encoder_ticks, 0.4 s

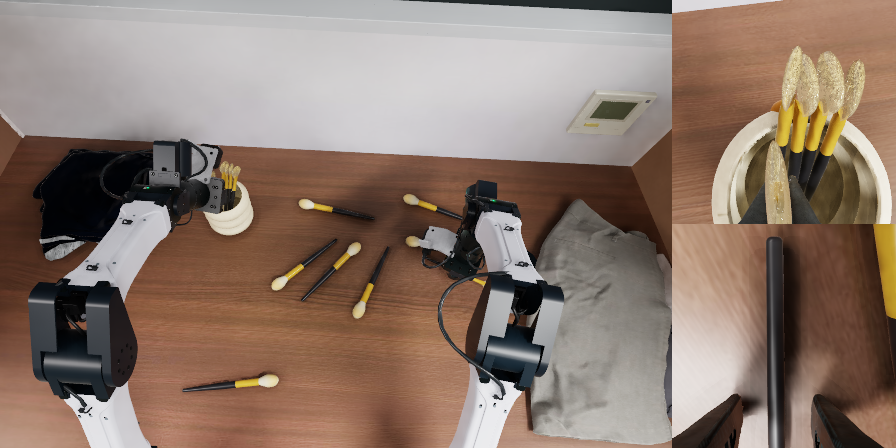R joints -8 135 106 -61 0 -75, 446 -312 13, 0 1 -100, 92 -40 0, 33. L joints -2 120 95 -26 7 6, 551 221 122, 62 -13 -78, -16 -99 4, 6. Camera 65 -45 903, 47 0 -88, 5 -100 2
1955,3581,3254,1353,2045,1196,33,2030,3418,3128,1755,2127,2112,6

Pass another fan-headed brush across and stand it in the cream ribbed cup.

1953,3582,3253,1354,2046,1193,0,2030,3415,3133,1748,2127,2112,22
